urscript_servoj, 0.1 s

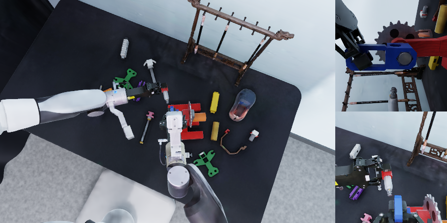R joints 46 44 -64 -114 74 28 -36, 502 -15 211, 76 47 -45, 53 -85 1, 10. L joints -65 39 104 -72 17 -7 32, 578 62 169, 67 -74 -3, -2 3 -100, 23. Camera 321 -96 1029, 21 11 -97, 48 -88 0
servoj([0.8070, 0.7713, -1.1182, -1.9917, 1.2851, 0.4867, -0.6306]) # right
rq_move(219) # right
servoj([-1.1357, 0.6834, 1.8101, -1.2569, 0.2991, -0.1137, 0.5670]) # left
rq_move(170) # left

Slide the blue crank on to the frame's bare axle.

rq_move(255) # right
servoj([-1.1464, 0.6202, 1.8201, -1.1522, 0.3352, -0.2129, 0.5981]) # left
rq_move(255) # left
